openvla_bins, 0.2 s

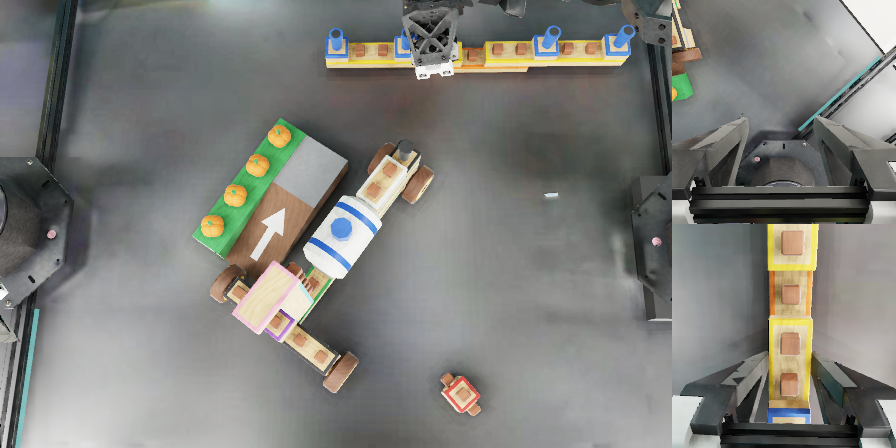R 144 -243 820, 28 25 93, -1 97 -26, 31. L -299 111 484, 19 39 90, -72 68 -14, 50. Camera 774, -4 -25 -97

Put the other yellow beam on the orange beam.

126 126 124 129 126 129 0 128 128 128 128 128 128 207
